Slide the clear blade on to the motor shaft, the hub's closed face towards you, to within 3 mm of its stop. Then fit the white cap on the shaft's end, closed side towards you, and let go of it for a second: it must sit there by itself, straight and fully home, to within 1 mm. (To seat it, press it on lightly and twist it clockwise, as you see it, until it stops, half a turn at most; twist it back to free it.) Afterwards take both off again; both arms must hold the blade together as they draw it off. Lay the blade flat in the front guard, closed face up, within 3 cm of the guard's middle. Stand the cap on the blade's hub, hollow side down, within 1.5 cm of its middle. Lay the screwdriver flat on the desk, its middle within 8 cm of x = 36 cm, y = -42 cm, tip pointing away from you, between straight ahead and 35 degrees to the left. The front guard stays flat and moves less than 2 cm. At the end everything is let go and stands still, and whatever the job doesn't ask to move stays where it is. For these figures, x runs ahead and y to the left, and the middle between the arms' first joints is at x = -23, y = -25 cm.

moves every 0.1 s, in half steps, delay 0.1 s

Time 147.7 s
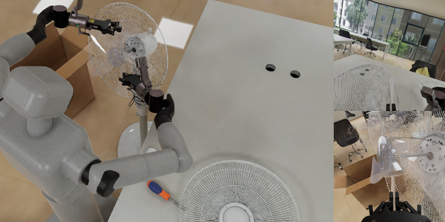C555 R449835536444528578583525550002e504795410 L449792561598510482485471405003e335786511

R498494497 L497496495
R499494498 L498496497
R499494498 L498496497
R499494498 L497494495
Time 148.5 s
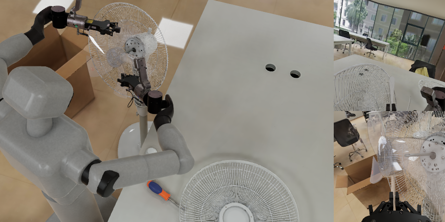C555 R448834534444528578583525550002e505795409 L448791559598510482485471405003e333786510

R499494498 L498496497
R502494499 L499496498
R503496501
R504496502
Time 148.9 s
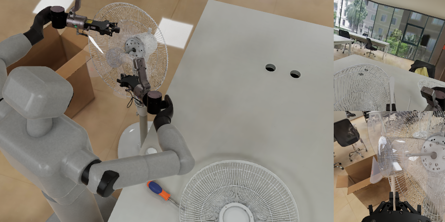C555 R447834534444528578583525550002e506795408 L448791558598510482485471405003e332786510

R502496503
R502496503
R504498502
R502498503
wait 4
R502498499500500500490
R502498499
R500500500
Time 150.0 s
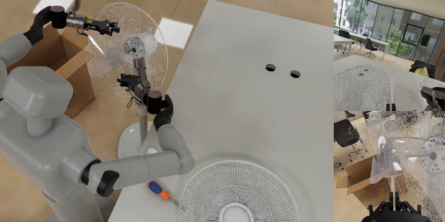C555 R447834534444528578583525550002e505795408 L448791559598509482485472405003e332786510

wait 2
L500500500500500500515
L500500500500500500515
L500502500500500500511
hold
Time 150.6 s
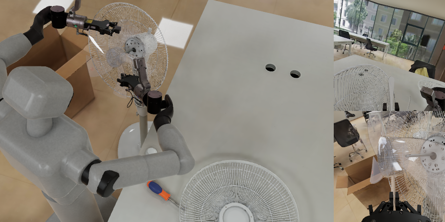C555 R447834534444528578583525550002e505795408 L448790559598509482485472405018e332786510

hold
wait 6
L471498507
L441494511
L425492519
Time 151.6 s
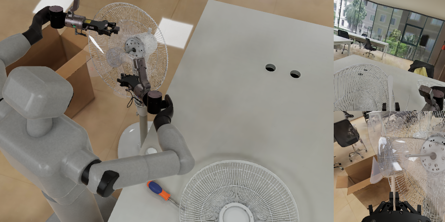C555 R447834534444528578583525550002e505795408 L442790559598509481484471405018e329785509

L455496512
L465466501501498502527
L458430486500500500527
L446408487503498498518
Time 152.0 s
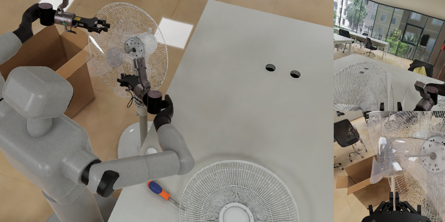C555 R447834534444528578583525550002e505795408 L433783559598509482485471406042e323782507

L447412484
L468448490
L489480498
hold
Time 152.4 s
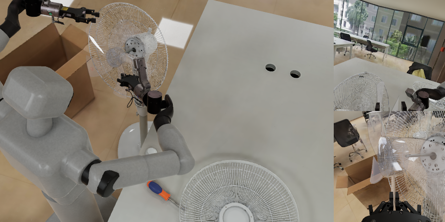C555 R447834534444528578583525550002e505795408 L426772558598509483486472405045e317777504

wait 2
R499496498501502502498e500504496
R500486496506508510498e500518481
R499472487513516520498e497540462
R508462476518524529498e493556440
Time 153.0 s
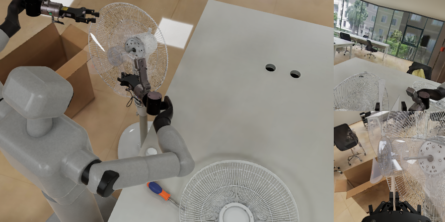C555 R448831534447523582584526547002e505798405 L426772557598509483486472405045e317777504

R527450464522532535498e489564422
R553442450523542540498e484566404
R581438434522550543498e478560391
R606438416521554541498e474550384
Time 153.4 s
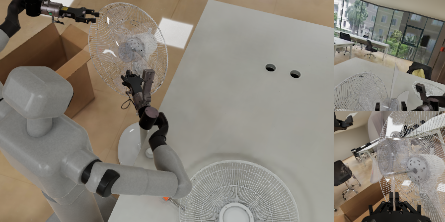C555 R460817525474494596586544526002e502810387 L426772557598509483486472405045e317777504

R621444400517556539498e472538381
R622452387516554537498e468524383
R614460381514550534498e469512392
R598468386511542529498e475500405
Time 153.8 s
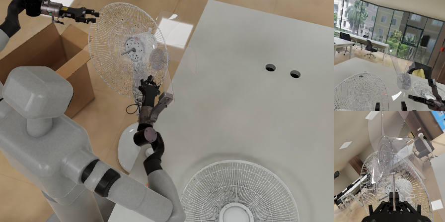C555 R487806504518480596577564499002e497815366 L426772557598509483486472405045e317777504

R576474400508534521498e479492421
R552480422505526516498e484492441
R526488451504514510498e489494464
R506494480e495496484
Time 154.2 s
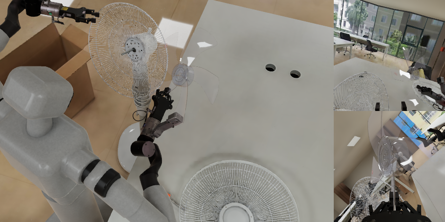C555 R499802488538479590568572488002e494815354 L426772557598509483486472405045e317777504

R498498494
R496498498
R497498499
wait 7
R510496496501504502498e497502499
R539488490504514507498e489512502
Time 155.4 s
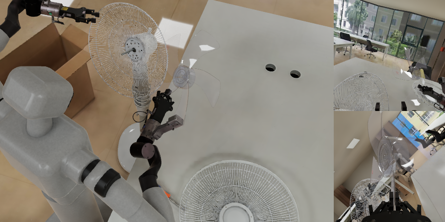C555 R500801488539479590567573488002e493816352 L426772557598509483486472405045e317777504

R579480476508530516498e476522503
R618480454512544526498e464534506
R641488427516554533498e450540508
R657508396516564540498e440544507
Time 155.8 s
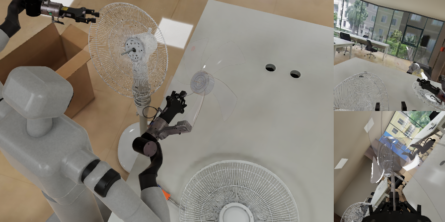C555 R522798478567481572549584477002e486821353 L426772557598509483486472405045e317777504

R659536362516570547498e430544506
R645564332519572552498e424542503
R620592313518572555498e419536504
R587612305516570556498e419530504
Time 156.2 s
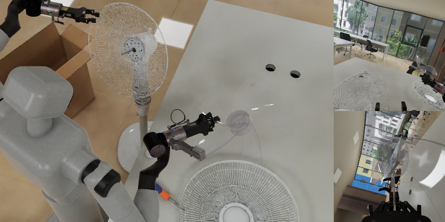C555 R551809446596506528501597476002e472829354 L426772557598509483486472405045e317777504

R552622306517568553498e422524504
R522618322516560547498e428518503
R501606352514548541498e439512501
R489580389509536530498e455506500
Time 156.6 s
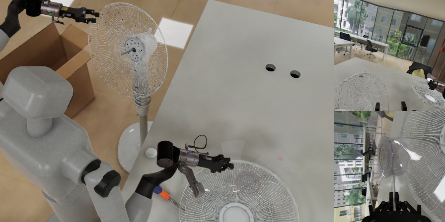C555 R558832410592538489461592496002e459833355 L426772557598509483486472405045e317777504

R489550434505522518498e474504500
R495522473500508507498e489502502
R500506493
R502504499
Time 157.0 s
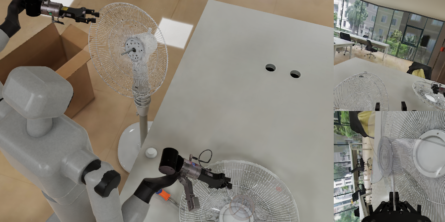C555 R556838402587545482454589503002e454834355 L426772557598509483486472405045e317777504

hold
hold
hold
hold
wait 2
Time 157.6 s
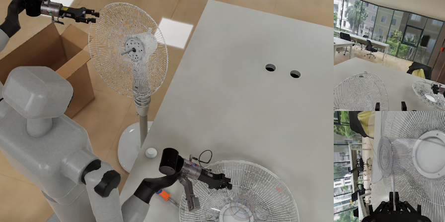C555 R556838401587545482454589502002e453834355 L426772557598509483486472405045e317777504

hold
R501508502e497500502
R502528503e489502502
R500556504e479502501
R497578502497498502498e471502499
R493584497e468502499
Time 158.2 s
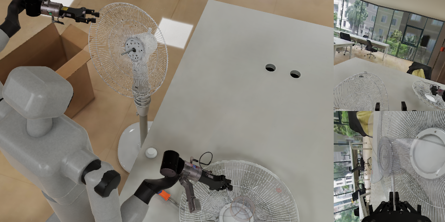C555 R557845402588544482455589502002e451834356 L426772557598509483486472405045e317777504

R490576492e473500498
R487552491e481500500
R491524494e491500501
R496508498
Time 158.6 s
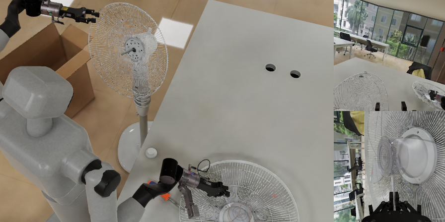C555 R556857402588545482454589500002e447834355 L426772557598509483486472405045e317777504

R497504499
R497502499
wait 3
R497504499
R498506501
R498508501e477506524
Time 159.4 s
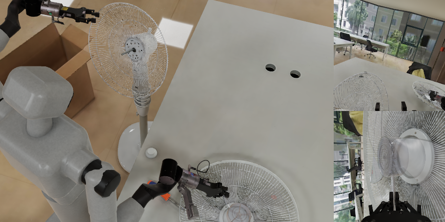C555 R556857402588545482454589500002e445834356 L426772557598509483486472405045e317777504

R499508498500502500498e473508529
R499508498
R503504501
R503506501
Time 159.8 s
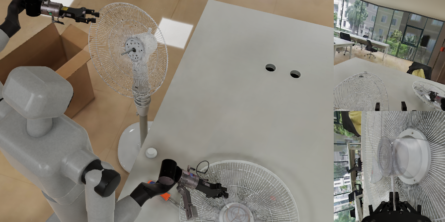C555 R555859401587545481454589500002e443835359 L426772557598509483486472405045e317777504

R500506500
R500508500
R500508500
R500506500
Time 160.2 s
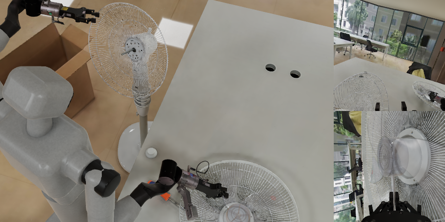C555 R556859401588544481455589500002e442835359 L426772557598509483486472405045e317777504

R500504500
R500504500
R500504500
R500504500
R500504500
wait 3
R498502501499500503520
R498502501499500503520
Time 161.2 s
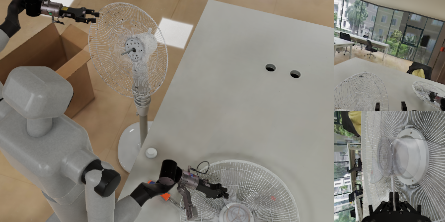C555 R555861401587546481453588501005e443835359 L426772557598509483486472405045e317777504

R503494501499500498515
R502496499
hold
hold
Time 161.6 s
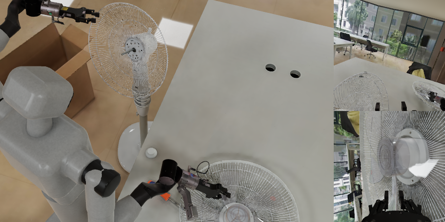C555 R556860401587546481454589500020e442835359 L426772557598509483486472405045e317777504

hold
R489494502
R479490504
R472488508
R469490508
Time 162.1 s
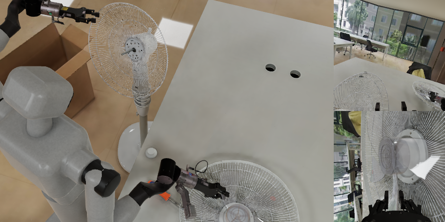C555 R553858402587545481454589500020e441835359 L426772557598509483486472405045e317777504

R469488508
R471490507
R471490507
R471490507
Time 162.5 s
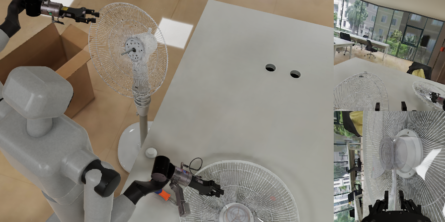C555 R547855403587545481454589500020e438834359 L426772557598509483486472405045e317777504

R482494505
R482454505
R474408504
R490408537497488492537
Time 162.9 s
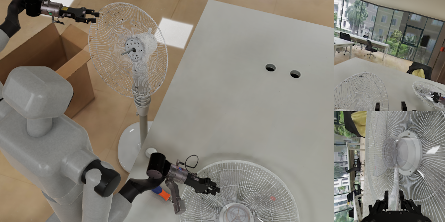C555 R544849403587546480453588499020e436834359 L426772557598509483486472405045e317777504

R508430566493476488537
R515440576485470488525
R517436575485470488507e554504496
R517436575487470487500e557504497
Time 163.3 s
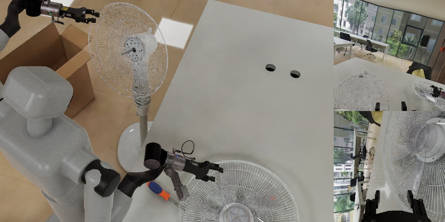C555 R545835415592539492461591484056e440835362 L426772557598509483486472405045e317777504

R519434575486470485500
R518436574486470485500
R518436574487470487500
R515436573487470487500e539502520
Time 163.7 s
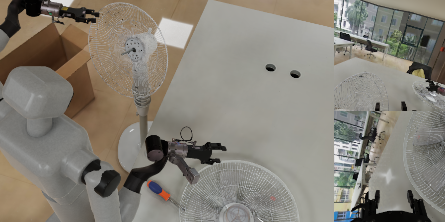C555 R549822432595529511476590465056e452836363 L426772557598509483486472405045e317777504

R515434573486470485500e536502527
R516436570487470487500
R519434568487470487500
R521432570486472485500
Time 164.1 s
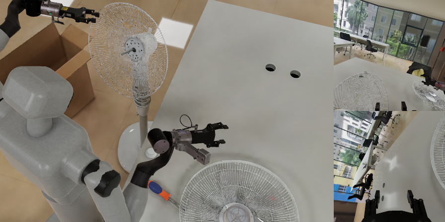C555 R551810448593523530493587451056e461835367 L426772557598509483486472405045e317777504

R521434570486472485500e552490533
R512460542492484491500e523496526
R507486507
hold
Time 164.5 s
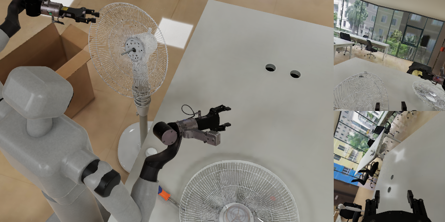C555 R554801456590519539505584446056e470833370 L426772557598509483486472405045e317777504

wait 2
R499496506499498498500e503498498
R494482520494490487500e514494489
R485462543489480471500e529488475
R469454563483470461500e541478464
R447460581476460454500e554470454
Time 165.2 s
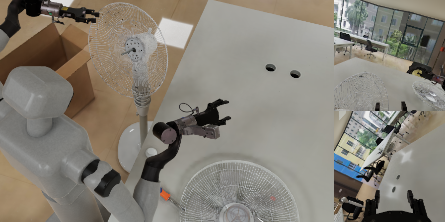C555 R552795462588509547522579443056e473832367 L426772557598509483486472405045e317777504

R423472591471452447500e561458447
R398498597466446446500e565448442
R376536593459438446500e569436440
R361574576452434447500e569424440
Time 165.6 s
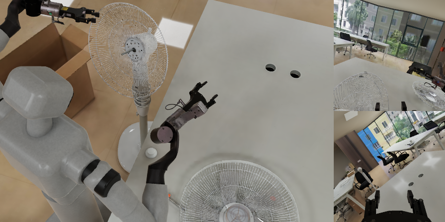C555 R530791484559492580575544450056e487820356 L426772557598509483486472405045e317777504

R356618546447432453500e565416442
R358654512442432461500e558408446
R373678472440434469500e552404451
R391688432437438476500e542402457
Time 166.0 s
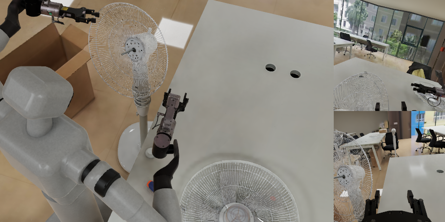C555 R501819488513516598599504486056e499803345 L426772557598509483486472405045e317777504

R414684398437446483500e534404464
R435666375440454488500e527410471
R455638370448464493500e519418478
R471608379456472497500e514432484
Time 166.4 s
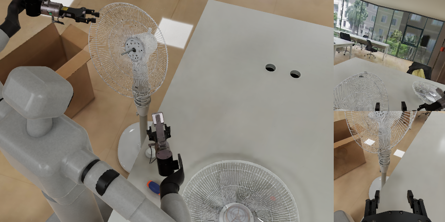C555 R486849469486550585598496519056e504788339 L426772557598509483486472405045e317777504

R483578402466480498500e508450490
R493542440480490498500e504470495
R498516475493496500500e501488497
R498502494
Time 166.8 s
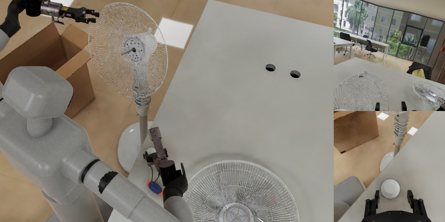C555 R483862452477567571595500531056e506778337 L426772557598509483486472405045e317777504

hold
hold
hold
R497512507e498518504
R488536526e492558514
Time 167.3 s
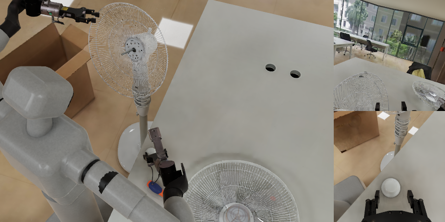C555 R483863453477567571595500532056e506781338 L426772557598509483486472405045e317777504

R478552544e488588526
R476542541e488574526
R486518523e495534515
R498504508
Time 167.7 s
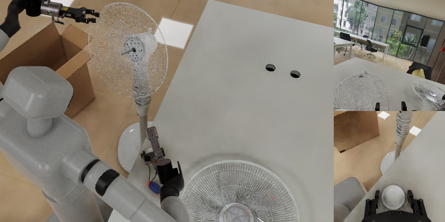C555 R479871459476567571595500532056e504791341 L426772557598509483486472405045e317777504

hold
hold
hold
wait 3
R500500500500500500460
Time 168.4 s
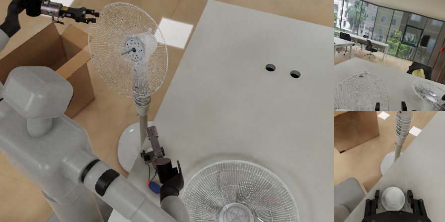C555 R480871459477567571595500531056e504792341 L426772557598509483486472405045e317777504

R500500500500500500460
R500500500500500500460
R499502498497500499464
R499502498497500499465
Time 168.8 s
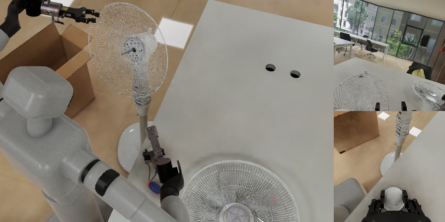C555 R480871460477567571595500531035e504791341 L426772557598509483486472405045e317777504

R499502498500500500465
R516474466
R534446431498500501466
R544428420499500498468
